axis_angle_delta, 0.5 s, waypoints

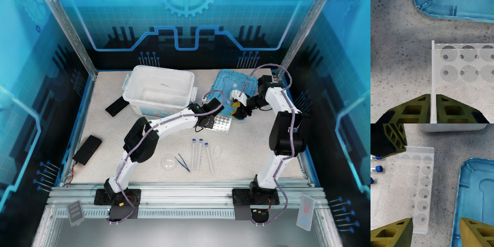R 383 -226 133, 15 68 -72, 98 -20 1, 40. L 351 -90 87, 48 -14 -87, -29 -96 0, 2. Camera -165 2 959, 50 0 -87, 0 -100 0

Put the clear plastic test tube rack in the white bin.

right position: 0.0 0.0 0.0; rotation: 0.87 0.49 -0.03 0.1; gripper: 4.0
left position: -7.9 18.0 5.7; rotation: 0.80 0.05 -0.59 17.4; gripper: 0.0
